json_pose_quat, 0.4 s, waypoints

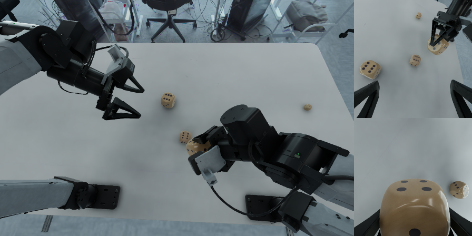R 158 -54 107, 14 60 -79, 73 47 49, 60. L 260 132 207, -8 -79 -61, -95 -12 28, 98. Camera 64 1 551, 40 5 -92, 6 -100 -3
{"right": {"position": [0.158, -0.054, 0.107], "rotation": [0.068, -0.403, -0.856, -0.318], "gripper": 0.060}, "left": {"position": [0.260, 0.132, 0.207], "rotation": [0.376, 0.712, -0.544, 0.234], "gripper": 0.098}}

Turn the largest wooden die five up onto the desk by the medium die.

{"right": {"position": [0.215, 0.004, 0.148], "rotation": [0.044, -0.198, -0.827, -0.524], "gripper": 0.020}, "left": {"position": [0.249, 0.080, 0.189], "rotation": [0.452, 0.551, -0.656, 0.248]}}
